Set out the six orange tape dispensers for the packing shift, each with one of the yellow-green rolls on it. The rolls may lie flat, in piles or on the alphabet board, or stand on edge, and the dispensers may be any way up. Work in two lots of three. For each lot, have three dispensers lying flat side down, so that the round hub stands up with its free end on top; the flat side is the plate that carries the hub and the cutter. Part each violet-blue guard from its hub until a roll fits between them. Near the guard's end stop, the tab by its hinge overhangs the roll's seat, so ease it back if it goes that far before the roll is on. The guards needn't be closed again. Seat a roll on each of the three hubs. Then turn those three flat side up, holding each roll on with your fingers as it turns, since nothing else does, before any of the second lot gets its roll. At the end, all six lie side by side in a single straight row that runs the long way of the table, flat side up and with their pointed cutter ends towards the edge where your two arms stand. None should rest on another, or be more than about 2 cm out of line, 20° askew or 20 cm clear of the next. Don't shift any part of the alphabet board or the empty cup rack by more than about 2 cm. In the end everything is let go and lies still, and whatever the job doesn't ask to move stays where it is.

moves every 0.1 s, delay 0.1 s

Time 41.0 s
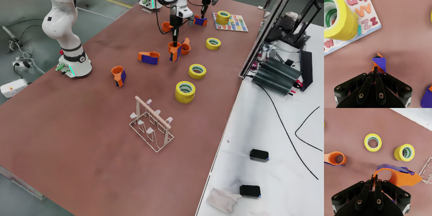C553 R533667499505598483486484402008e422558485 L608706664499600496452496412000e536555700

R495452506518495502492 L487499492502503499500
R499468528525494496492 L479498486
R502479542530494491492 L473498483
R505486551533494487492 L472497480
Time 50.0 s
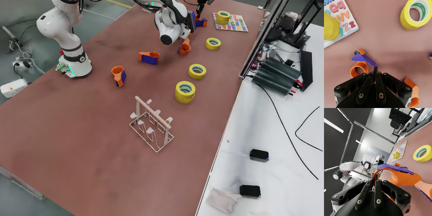C553 R553646560542500591538591482008e437572470 L593695642501600498451499413000e524550698

L501502498
L501503498
L501502498
L501502498
L501502498
L501502498
L501502498
L501502498
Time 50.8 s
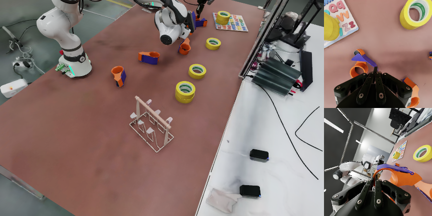C553 R553646560542500591538591482008e437572470 L593695642500600498451498413000e524550698

L501502498
L501503498
L501502498
L502502498
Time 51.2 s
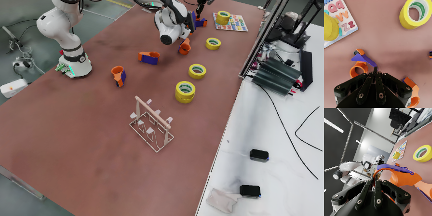C553 R553646560542500591538591482008e437572470 L593695642500600498450498413000e524550698

L502501498
L502501498
L502501498
L500498494497497501500
L498496490494495502500
L492489480488489506500
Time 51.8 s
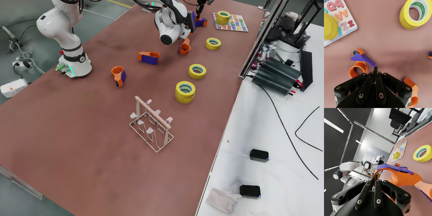C553 R553646560542500591538591482008e437572470 L592695641499600496452496412000e524550698

L488482472482485509500
L483473464477479514500
L480466461474476518500
L477461459473475522514
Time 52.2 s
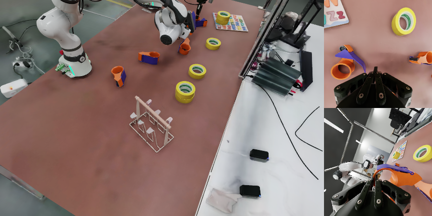C553 R553646560542500591538591482008e437572470 L587692631489596475470473409000e524550698

L475459458473475525505
L475459457474476529512
L475460456475478531500
L476461456476480534515
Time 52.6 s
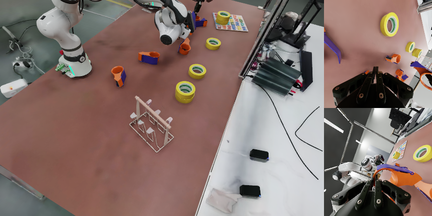C553 R553646560542500591538591482008e437572470 L578682617475579444506443418010e522549700

L477462455476482535508
L477465455477484538515
L477468455478486540508
L477471455480489543515
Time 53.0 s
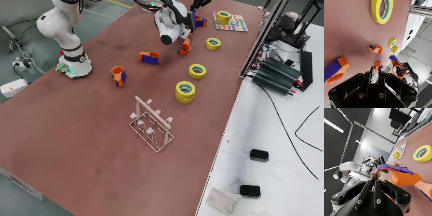C553 R553646560542500591538591482008e437572470 L570669603465549420543432440025e525550701

L478472454481492545508
L481476458483495541514
L484480461486497537507
L485487463491499527506
